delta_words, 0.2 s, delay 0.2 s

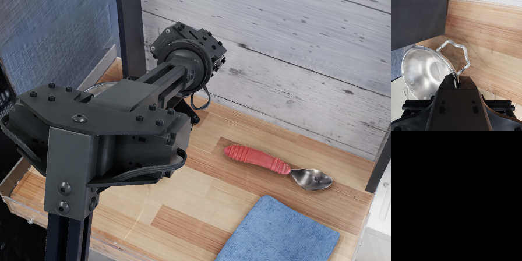R -65 588 448, -46 88 10, 85 47 -25, 6. Camera 626, 0 81 59, 100 0 0

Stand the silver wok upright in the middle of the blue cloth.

R right 2 up 30 away 2 tipaway 1 tipright 1 close 6
